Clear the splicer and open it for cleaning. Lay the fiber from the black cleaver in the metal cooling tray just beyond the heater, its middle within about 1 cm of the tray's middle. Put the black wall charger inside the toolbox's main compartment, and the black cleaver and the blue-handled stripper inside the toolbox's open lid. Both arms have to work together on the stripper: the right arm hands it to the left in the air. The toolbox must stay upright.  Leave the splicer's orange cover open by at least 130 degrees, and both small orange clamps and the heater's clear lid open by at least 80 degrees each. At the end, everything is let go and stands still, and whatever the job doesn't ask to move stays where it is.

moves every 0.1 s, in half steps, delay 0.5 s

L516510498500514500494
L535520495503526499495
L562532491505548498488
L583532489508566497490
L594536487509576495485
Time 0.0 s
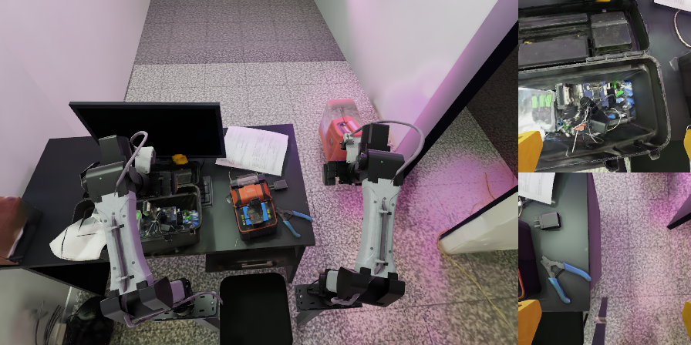C556 R562672361498588548600500503094 L422670353499588548600499505094

L600538489511580494490
L602540488511582494486
L602538484511582494490
L602538484511582494486
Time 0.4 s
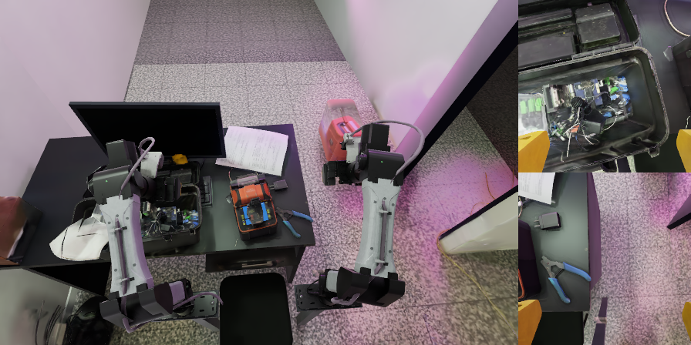C556 R562672361498588548600500503094 L427675352505588547600498492082

L600538483510582491490
L598538482510582491485
L598540484510582491490
L594548487510582491486
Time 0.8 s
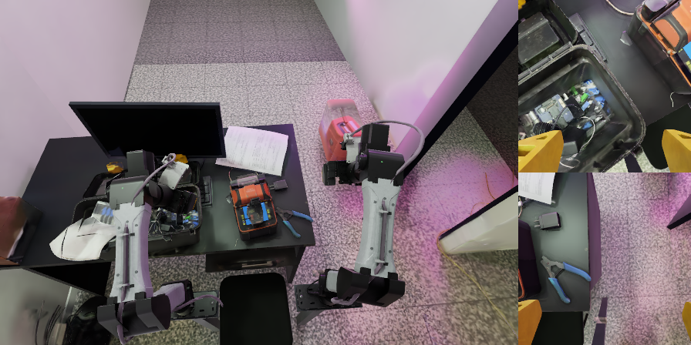C556 R562672361498588548600500503094 L442683350525587542589497454063

L590552487508582490490
L590568492506564492487
L593582495506546492491
L575578492501524492492
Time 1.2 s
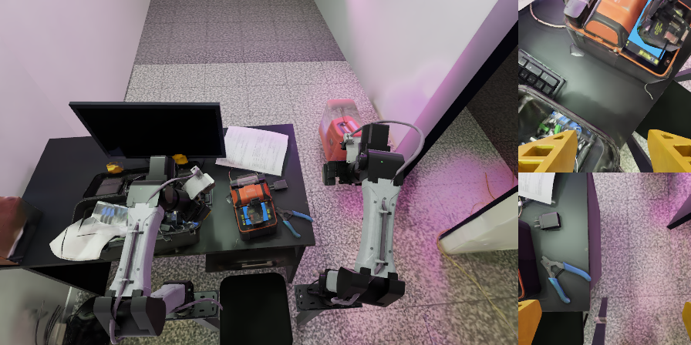C556 R562672361498588548600500503094 L456691348542586531563497422044

L554568490494510493500
L530538491493502495500
L516518492493500495500
L509504495495498496500
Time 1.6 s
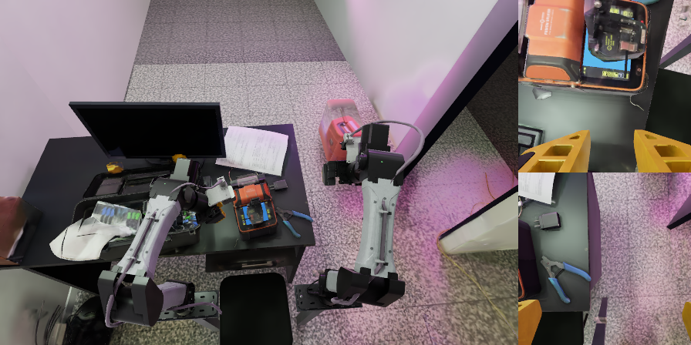C556 R562672361498588548600500503094 L471702348552584517529501404026

L508500497
L508500497
L508500497
L507500499
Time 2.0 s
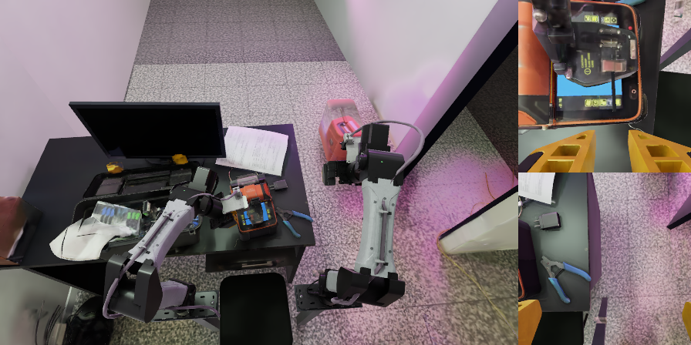C556 R562672361498588548600500503094 L479712348554583513521501402020

L505500498
L505500498
hold
hold
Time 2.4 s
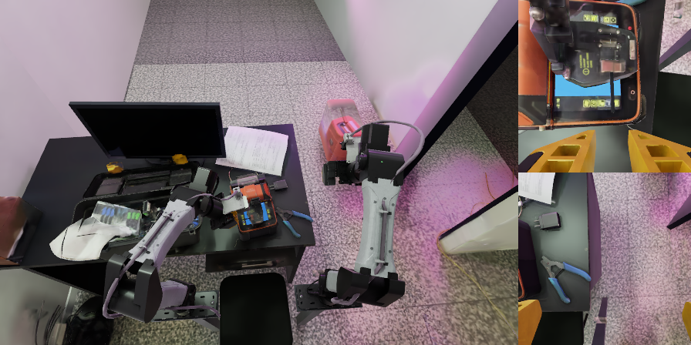C556 R562672361498588548600500503094 L479712347554583513522501402020

hold
hold
hold
L509512504
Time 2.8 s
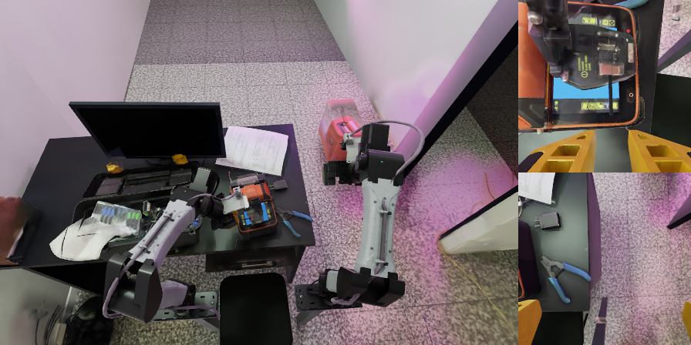C556 R562672361498588548600500503094 L480712347555582512522500402020

L517522507
L520530504
L516530502
L514526504
L511526505
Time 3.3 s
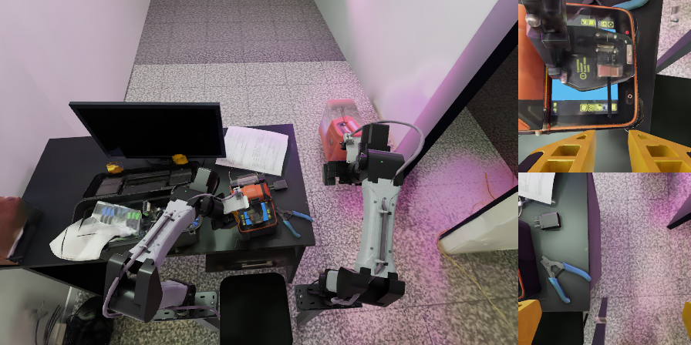C556 R562672361498588548600500503094 L480712347556582512522499402020

L503518503
L497512503500496506500
L494504504
L494504504
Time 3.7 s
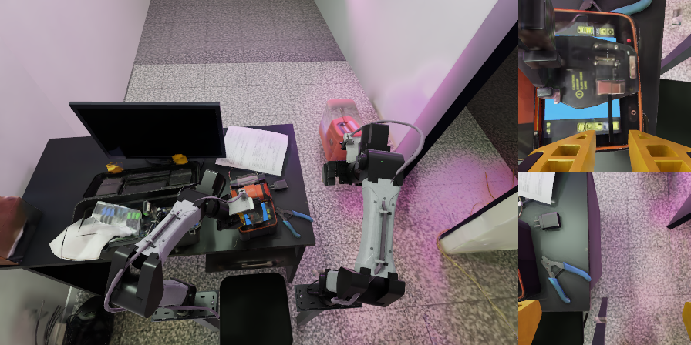C556 R562672361498588548600500503094 L484716348557581511520500402020

L494502504
L494502504
L494502504
L497500503
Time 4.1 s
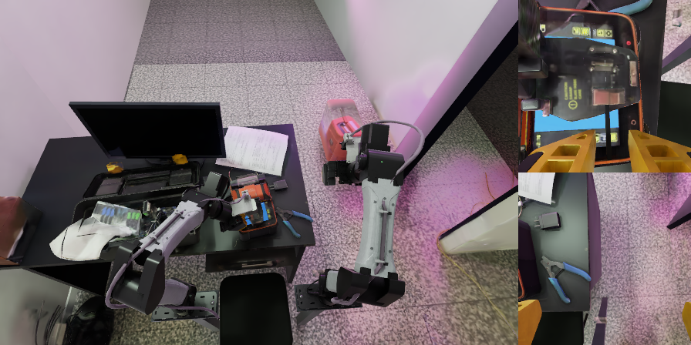C556 R562672361498588548600500503094 L486719348557581511521498402020

hold
hold
hold
hold
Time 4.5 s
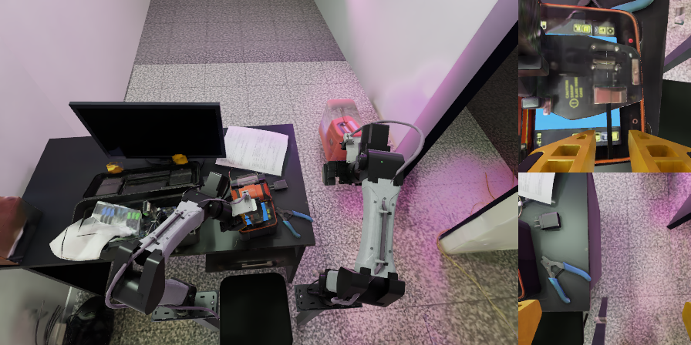C556 R562672361498588548600500503094 L485719348556582511521499402020

L500498500501500498479
L500498500501500498479
L500498500501500498495
hold
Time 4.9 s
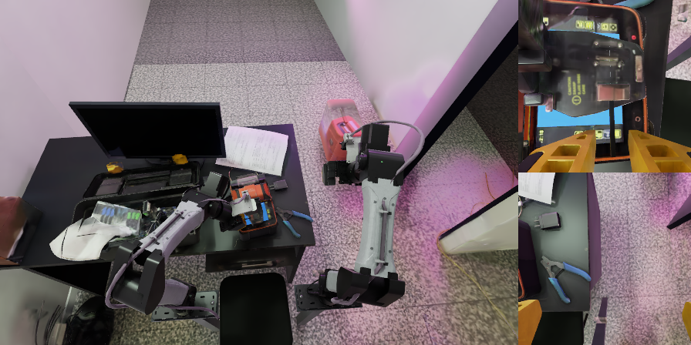C556 R562672361498588548600500503094 L485719349555583512522500402020

hold
hold
hold
hold
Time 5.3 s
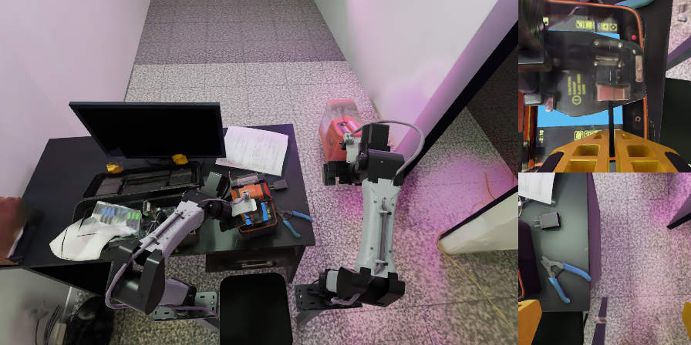C556 R562672361498588548600500503094 L485719349555583512522500402002

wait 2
L487498495
L472498490
L457498489
L451498488
L454498490
L459498489502506501498
L475498492502508501498
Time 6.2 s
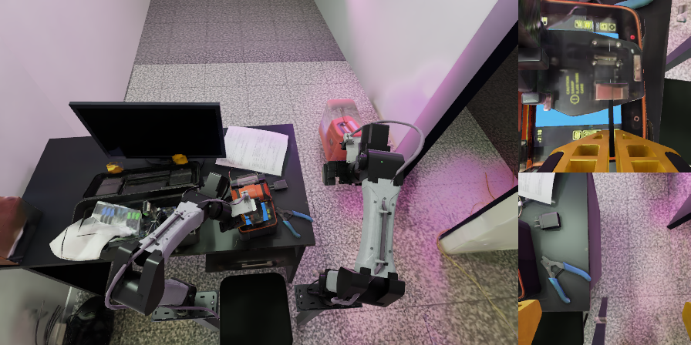C556 R562672361498588548600500503094 L484720348555582512522499403002

L489498495503508499498
L492478503503506499498
L485456509
L486432555511502500498
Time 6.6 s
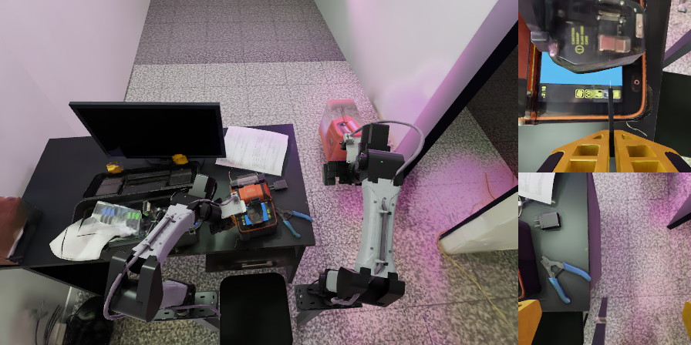C556 R562672361498588548600500503094 L477719347555583512524498403002

L493414601524502499498
L498436631523502503498
L501462639517502507498
L509482640508502512498
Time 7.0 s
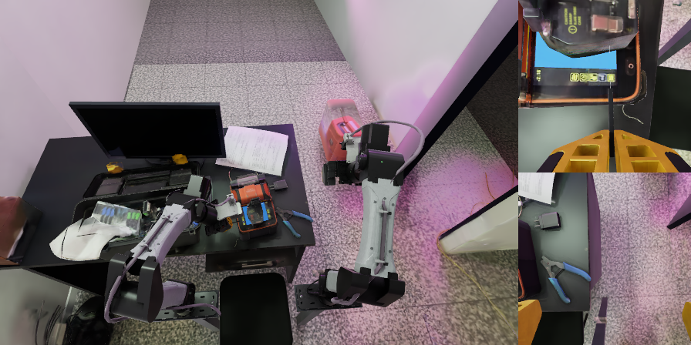C556 R562672361498588548600500503094 L474720345555583510522497403002

L515492641502500516498
L523498622490500520498
L531504604479500524498
L532506578475498524498
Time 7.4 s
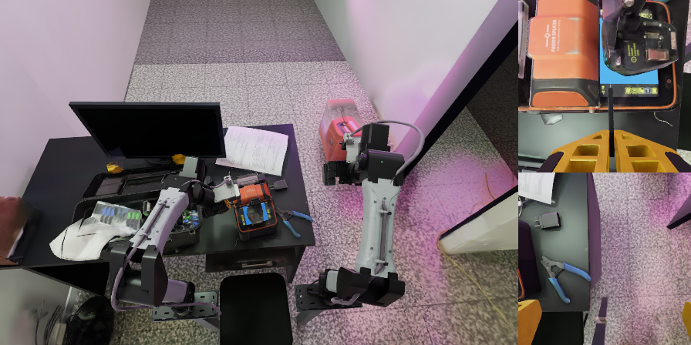C556 R562672361498588548600500503094 L473708359555582517522505403002

L527508565477496523498
L513506542486494518498
L504506528497496512498
L496504514501496509498
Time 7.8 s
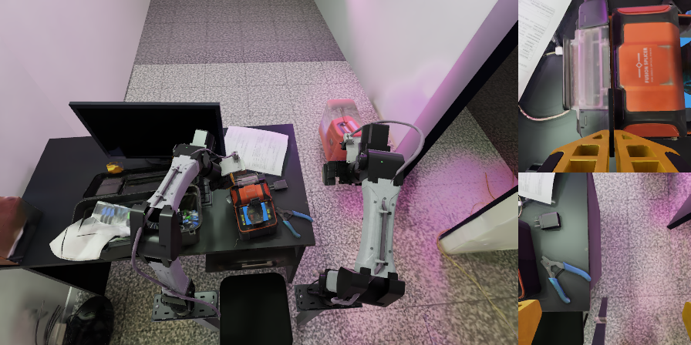C556 R562672361498588548600500503094 L476707380550586512522502402002

L498502510501498507498
L499502508
L499502508
L500506506
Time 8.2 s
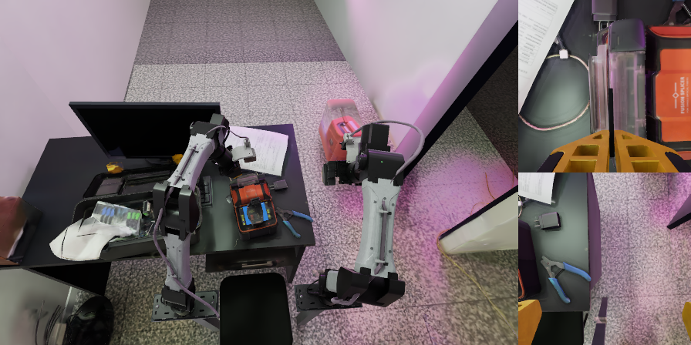C556 R562672361498588548600500503094 L481708388542591501522491403002

L500508504
L499506502
hold
hold
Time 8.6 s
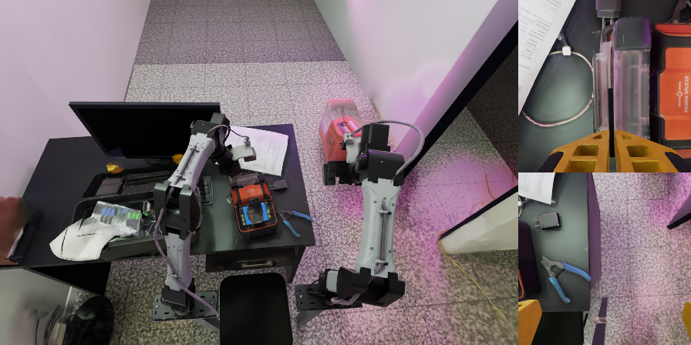C556 R562672361498588548600500503094 L480707389541591502523492403002

hold
L501508498496502509498
L501518498493502521498
L502528501494502526498
